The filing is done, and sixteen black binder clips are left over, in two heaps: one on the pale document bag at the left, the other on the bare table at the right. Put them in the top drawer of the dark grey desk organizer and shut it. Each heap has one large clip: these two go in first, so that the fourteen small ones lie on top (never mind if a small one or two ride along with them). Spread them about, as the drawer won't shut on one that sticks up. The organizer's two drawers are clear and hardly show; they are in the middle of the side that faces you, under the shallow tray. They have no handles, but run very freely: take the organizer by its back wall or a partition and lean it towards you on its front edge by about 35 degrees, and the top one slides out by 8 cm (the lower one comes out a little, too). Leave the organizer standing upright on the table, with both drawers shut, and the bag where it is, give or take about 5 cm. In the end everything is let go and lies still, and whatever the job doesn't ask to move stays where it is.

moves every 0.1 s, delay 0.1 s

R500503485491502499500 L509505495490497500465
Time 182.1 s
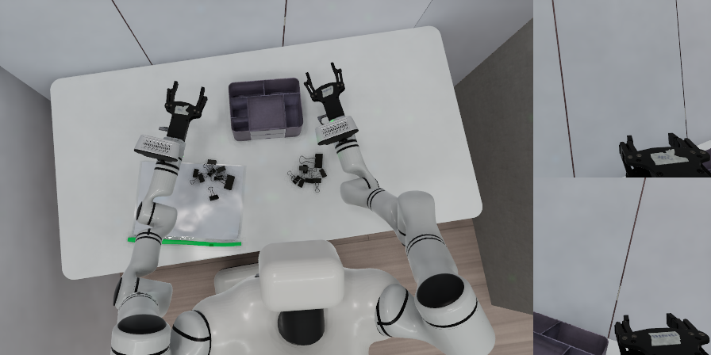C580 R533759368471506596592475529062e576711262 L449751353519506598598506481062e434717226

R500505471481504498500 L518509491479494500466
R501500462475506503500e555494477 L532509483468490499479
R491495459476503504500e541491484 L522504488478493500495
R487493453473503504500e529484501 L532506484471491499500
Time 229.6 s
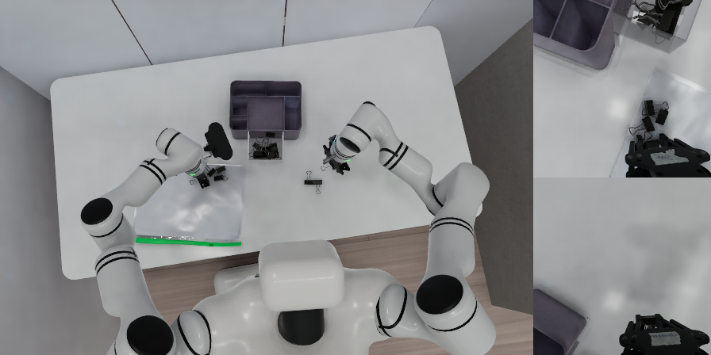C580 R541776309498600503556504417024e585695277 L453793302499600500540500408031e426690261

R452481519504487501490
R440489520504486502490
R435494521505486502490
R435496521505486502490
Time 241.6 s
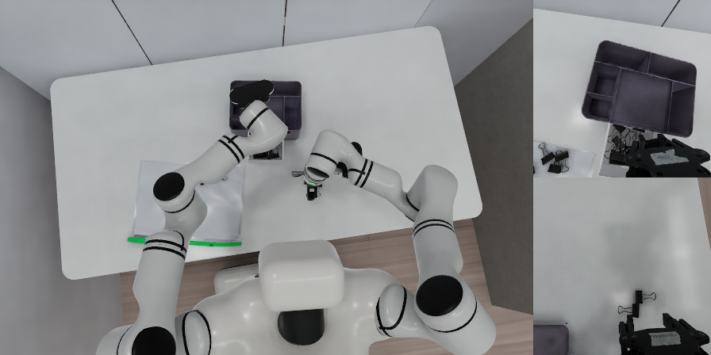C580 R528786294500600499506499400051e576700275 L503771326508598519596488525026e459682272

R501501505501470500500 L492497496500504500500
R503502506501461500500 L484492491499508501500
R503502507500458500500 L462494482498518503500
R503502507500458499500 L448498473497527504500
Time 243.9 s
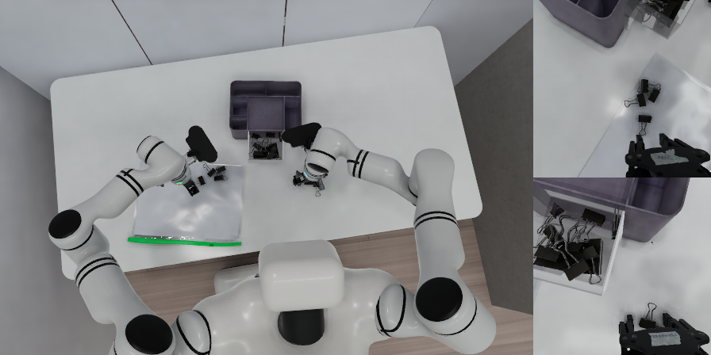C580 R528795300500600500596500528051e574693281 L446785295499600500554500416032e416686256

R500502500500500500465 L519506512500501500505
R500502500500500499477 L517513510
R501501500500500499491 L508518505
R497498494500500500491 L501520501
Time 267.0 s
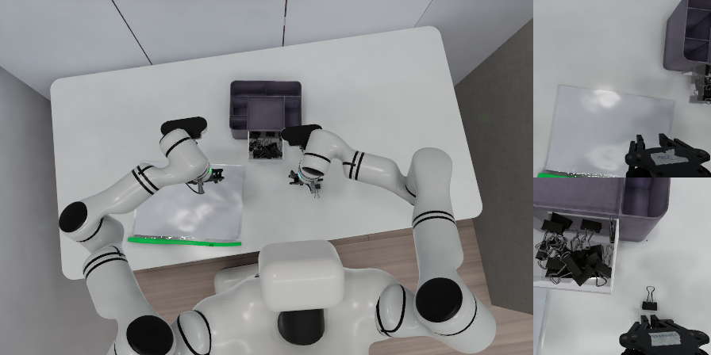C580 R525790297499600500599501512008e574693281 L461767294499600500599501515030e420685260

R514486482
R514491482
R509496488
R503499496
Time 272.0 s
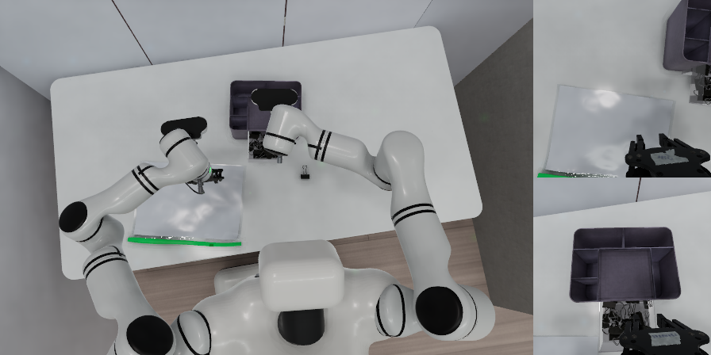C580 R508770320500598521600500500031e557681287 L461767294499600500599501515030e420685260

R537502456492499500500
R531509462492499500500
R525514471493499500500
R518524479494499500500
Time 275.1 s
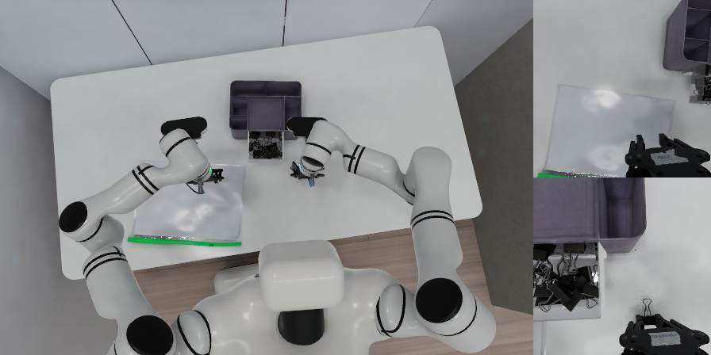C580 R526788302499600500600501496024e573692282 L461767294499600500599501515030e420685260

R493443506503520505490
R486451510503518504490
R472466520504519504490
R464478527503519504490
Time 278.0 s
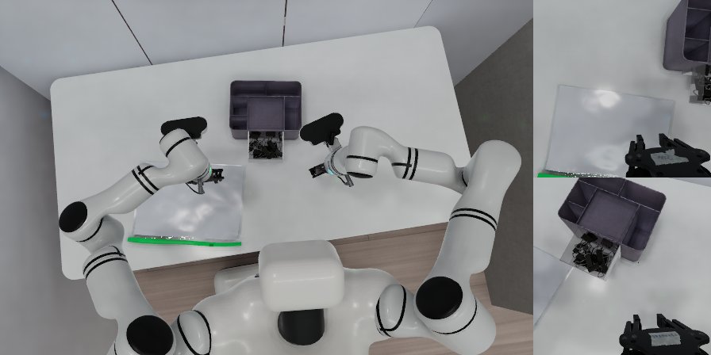C580 R536767302491599513588502548031e594678282 L461767294499600500599501515030e420685260

R509502495501491499500
R503500498
hold
hold
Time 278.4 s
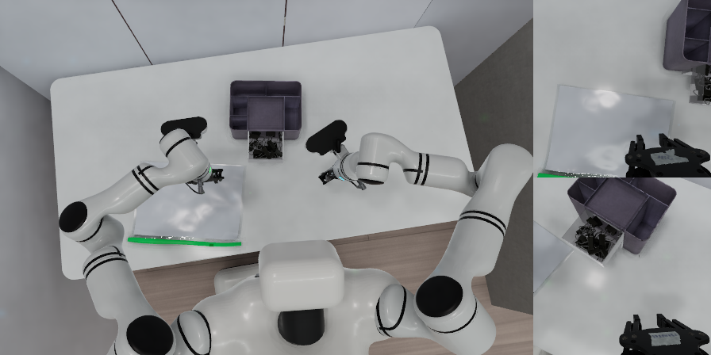C580 R540768301491599513582500557031e599677280 L461767294499600500599501515030e420685260

hold
L513506503503502500513
L525513507505503500513
L546521510508506500508
L557527514511507500500
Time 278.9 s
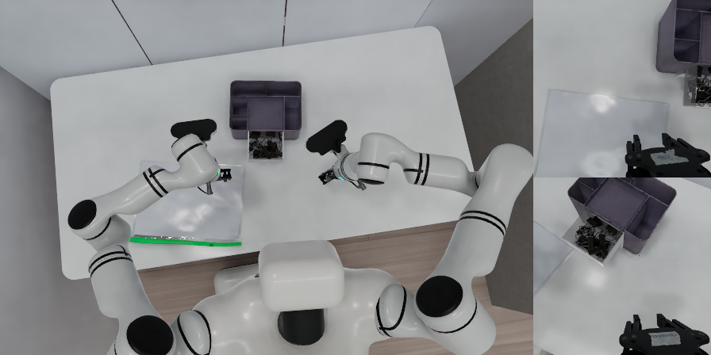C580 R540768300491599513582500557031e599677280 L467771297498600505599501513042e425688261

L563528511510509499500
L558527511510508500500
L544520508508506500500
L532514504505504500500
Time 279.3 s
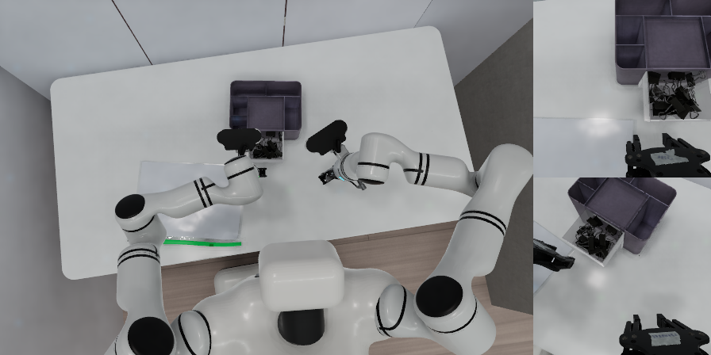C580 R540768300491599513582500557030e599677280 L489782302499598521600500503042e440695263

L514507503
L505502500
hold
hold
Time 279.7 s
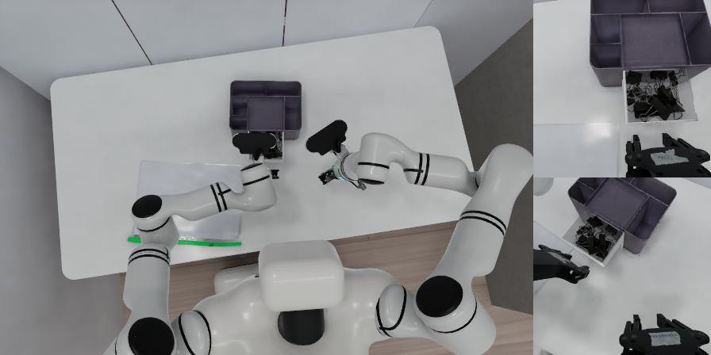C580 R540768300491599513582500557030e599677280 L495785303500597524600500500042e446697263

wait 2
L499501510
L499501520
L501501523
L501501521
L501500513
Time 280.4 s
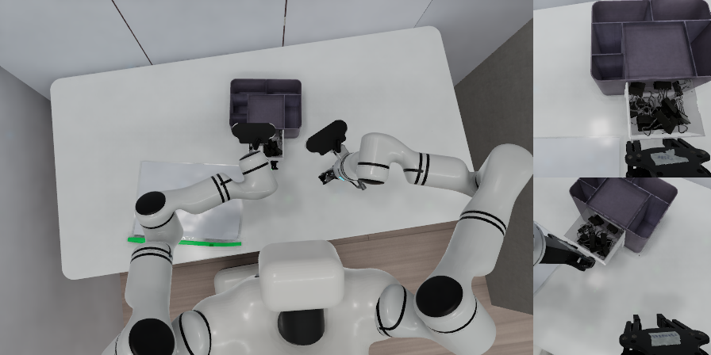C580 R540768300491599513582500557030e599677280 L494786310499597524600501500042e448695265

L501499504e502494504
Le500496503
hold
hold
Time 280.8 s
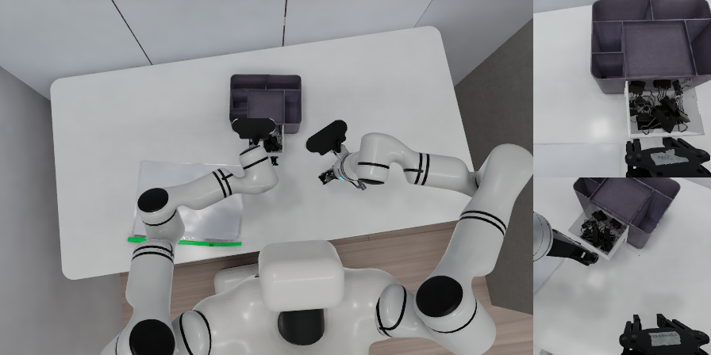C580 R540768300491599513582500557030e599677280 L494786312499597524600501501042e449693266

hold
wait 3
R490501510498505506470
R480502520496511512470
R469503537494519520484
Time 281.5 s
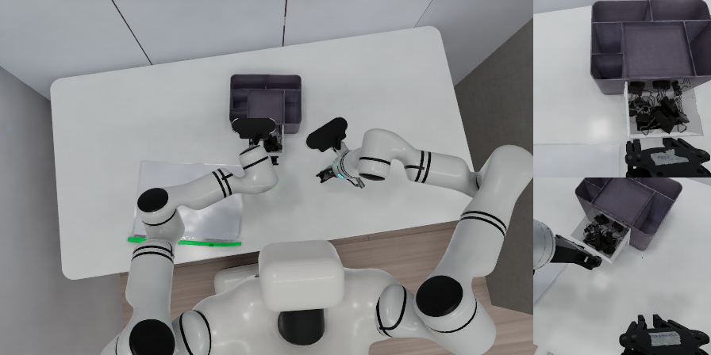C580 R537768302485598511584507554008e599678279 L495785312500597524600500501042e449693266

R459505544491524527500
R459505550491527528500
R461506548491526526500
R470505537492520520500
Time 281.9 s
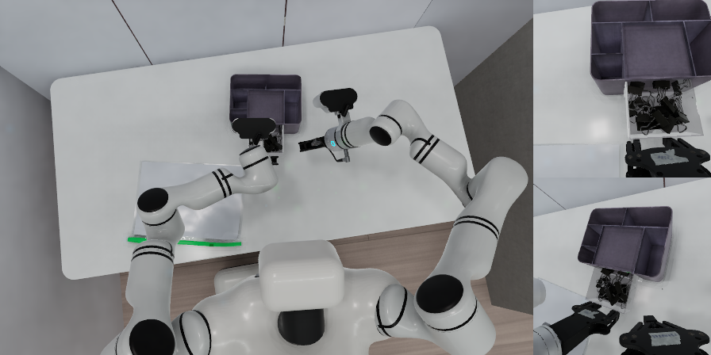C580 R519769319453588509587544523000e597686276 L495785312500597524600500501042e449693266

R478505527494515515500
R484504519496511510500
R487503514496508508500
R492502507498504505500
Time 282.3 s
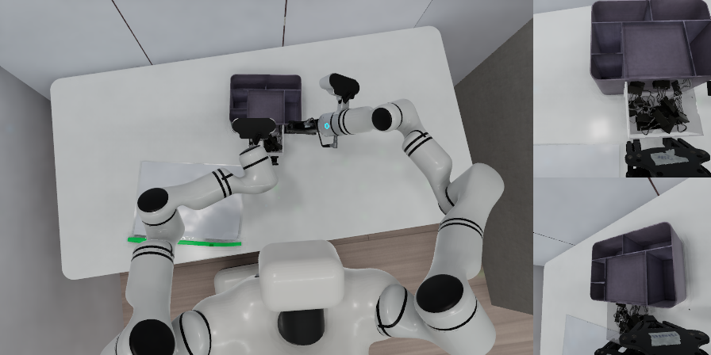C580 R510770330438577513578562503000e591693275 L495785312500597524600500501042e449693266

R498502502
hold
hold
hold
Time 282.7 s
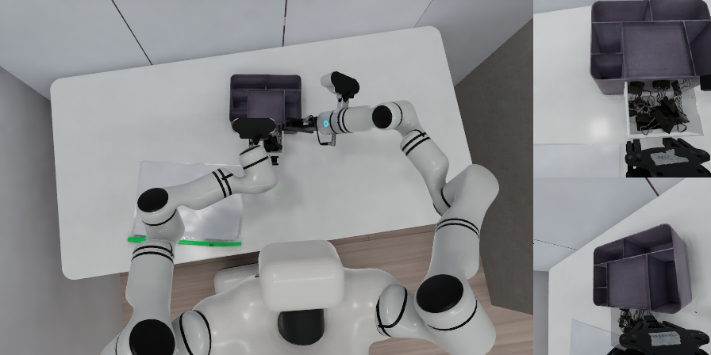C580 R509770331436575514576565500000e590695275 L495785312500597524600500501042e449693266

R497503500
R494506500
R493507500
R493507500
R494507500
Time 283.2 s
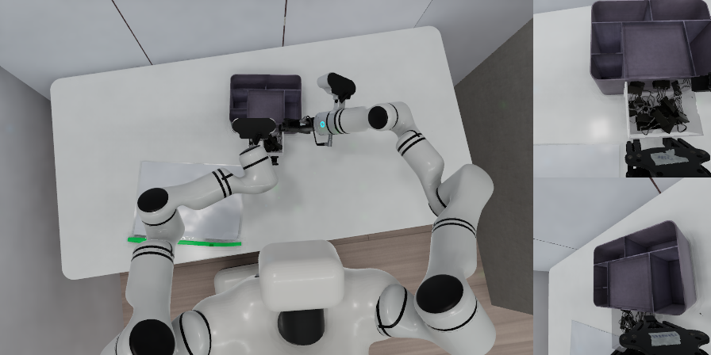C580 R507772331436575514576565500000e588696275 L495785312500597524600500501042e449693266

R493508499
R493506499
R492503499
R491501500
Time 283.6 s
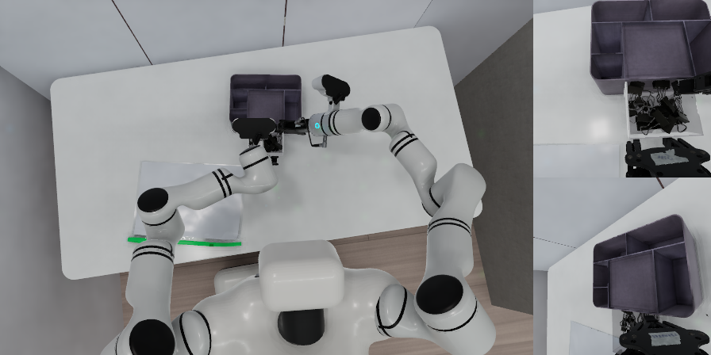C580 R504774331436575514576565500000e585697276 L495785312500597524600500501042e449693266

R489501500
R493499499
R498498499
R505490498
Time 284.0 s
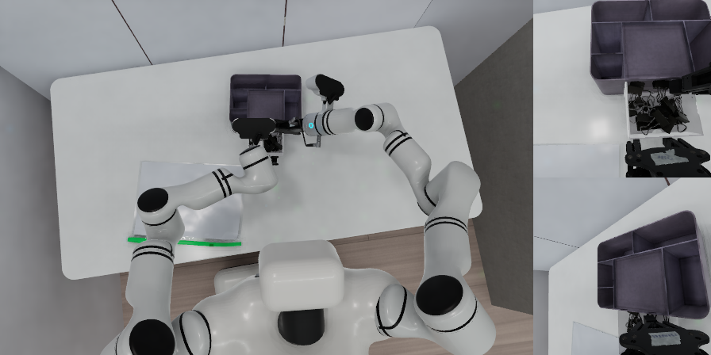C580 R501774331436575514576565500000e583696276 L495785312500597524600500501042e449693266

R511482497
R519483498
R525487498
R518494500
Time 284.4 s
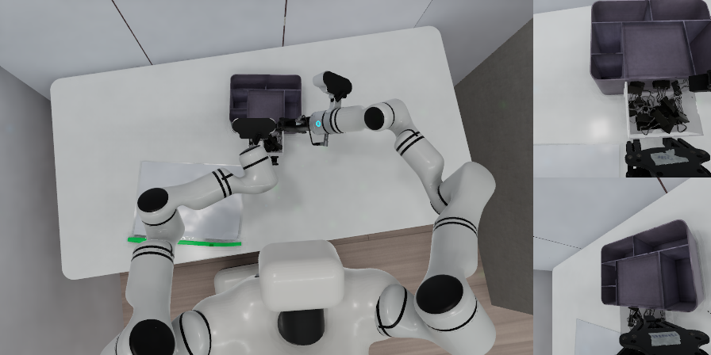C580 R506768330436575514576565500000e589694276 L495785312500597524600500501042e449693266

R506498500
hold
hold
hold
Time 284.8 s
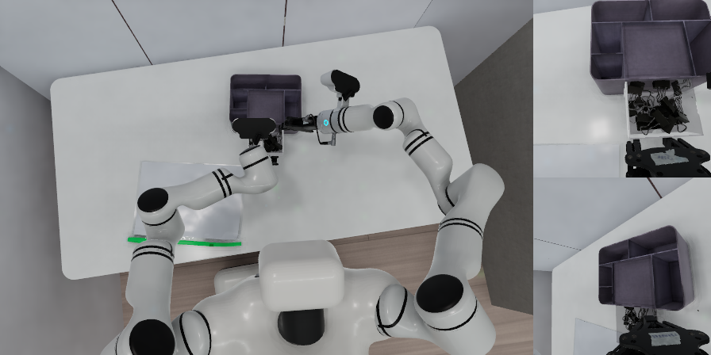C580 R509767331436575514576565500000e591693275 L495785312500597524600500501042e449693266

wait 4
R500507501497498500500
R500513502495496500500
R497513503496498500500
R494511502
R493509500
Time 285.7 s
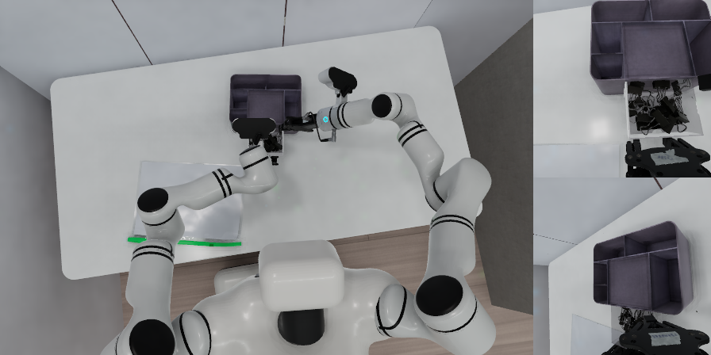C580 R508771331436576508576565501000e585693278 L495785312500597524600500501042e449693266

R493507500
R493506501500501499500
R492506501501500498500
R492505500501499494500
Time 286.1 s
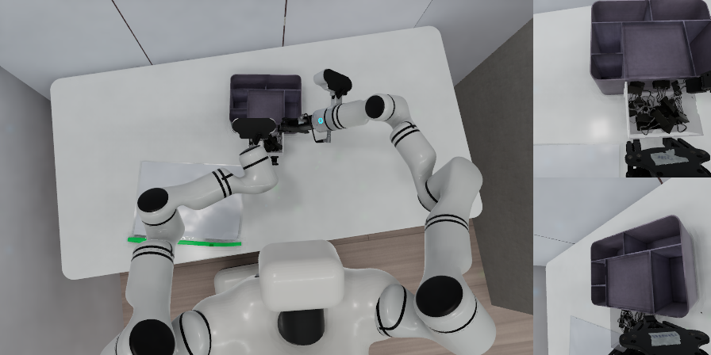C580 R506774331436576508577564500000e582694279 L495785312500597524600500501042e449693266

R493505499500500491500
R492503500501499489500
R491502500501499489500
R491502500501498489500
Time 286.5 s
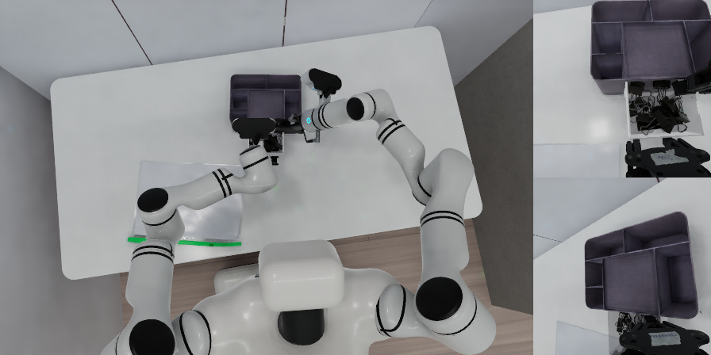C580 R504776331447584509585553498000e577691282 L495785312500597524600500501042e449693266

R492503499501498488500
R493503499500499490500
R493503499500498492500
R498503500500499495500
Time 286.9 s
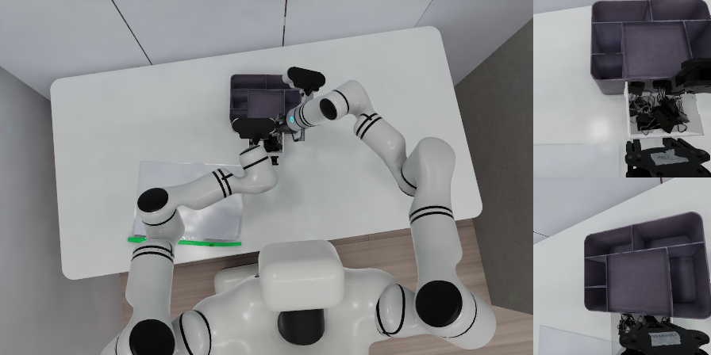C580 R501776331460591509592540500000e569686285 L495785312500597524600500501042e449693266

hold
hold
hold
hold
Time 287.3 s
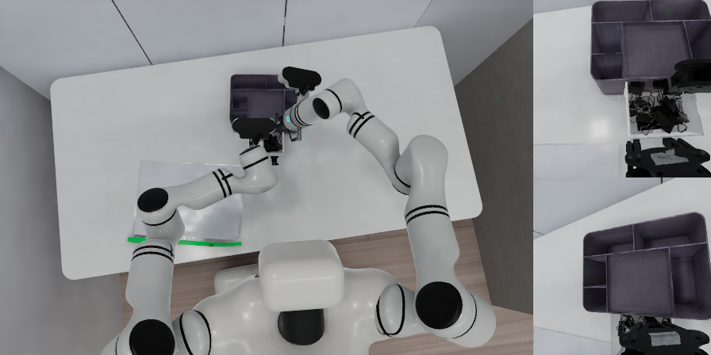C580 R500777331462592508593538500000e567686286 L495785312500597524600500501042e449693266

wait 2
R500492499500500505500
R500483499500500510500
R509481502501501516500
R516483502501501519500
R523495503500502515500
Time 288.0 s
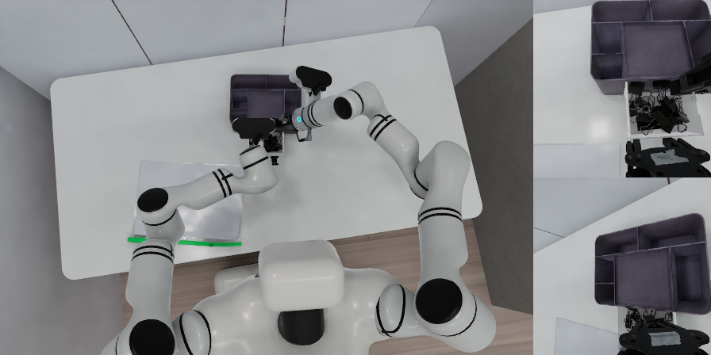C580 R502771330447585508585553501000e577688283 L495785312500597524600500501042e449693266

R520501504500502513500
R512505503499502507500
R504507502499502502500
R496502500
